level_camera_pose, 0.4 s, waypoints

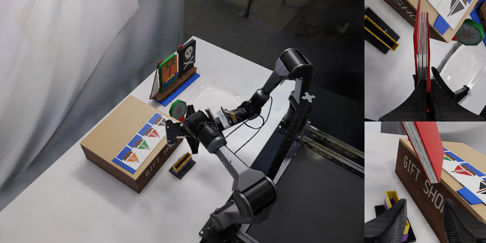R 70 1007 718, -91 23 -35, -40 -23 89, 35. L 28 899 649, -7 86 50, -10 -51 86, 3. Camera 1158, 0 79 61, 100 0 0
R518752430409523465460477589035 L507725412493586550490449586003

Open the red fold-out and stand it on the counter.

R521739432401516497492465593027 L506722415487584552527452584000
